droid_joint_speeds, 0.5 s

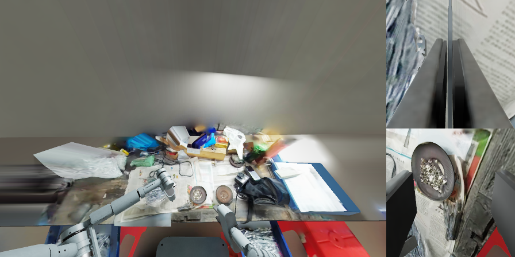R joints 79 -108 -90 -102 7 40 53, 344 -132 149, 58 22 -79, -74 -27 -61, 49. L joints -119 -91 144 -73 -9 82 -1, 468 159 44, 0 1 -100, -78 -63 0, 3. Base. Camera 168 1 971, 70 0 -71, 0 -100 0

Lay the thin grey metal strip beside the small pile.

[0.00, 0.00, 0.00, 0.00, 0.00, 0.00, 0.00, 0.44, 0.01, -0.23, 0.25, 0.15, 0.09, 0.00, 0.58, 1.00, 0.000, 0.000, 0.000]
